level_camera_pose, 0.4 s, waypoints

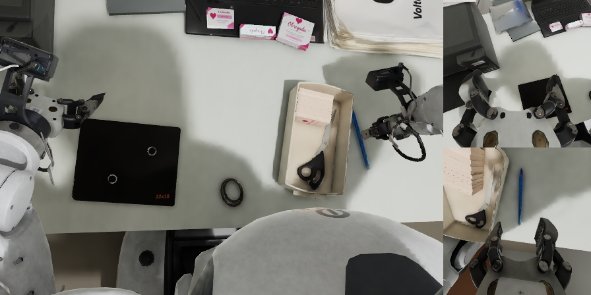R 508 771 168, -1 100 1, 97 0 25, 73. L -155 653 207, 22 58 78, 96 1 -28, 120. Camera 861, 18 97 15, 98 -18 0
R627693292499600501597500525073 L461663302522558578596501472120

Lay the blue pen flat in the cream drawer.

R629708293500600501597500525072
